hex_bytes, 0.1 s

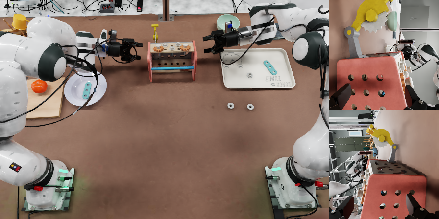R 183 928 827, -98 20 -10, 20 98 -1, 89. L -139 933 797, 97 24 7, 24 -97 4, 89. Camera 1049, -2 90 44, 100 2 0

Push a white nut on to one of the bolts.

7DF7F17AB7B97E37DA72678A8447D08277C57DE000
